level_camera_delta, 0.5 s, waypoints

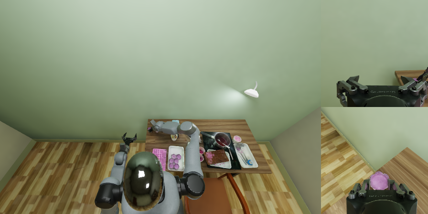R -160 1243 733, -43 81 39, 67 0 74, 42. L -327 1121 623, 8 29 95, 100 1 -9, 102. Camera 1289, -2 76 65, 100 3 0

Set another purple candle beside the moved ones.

R501504501500500500482
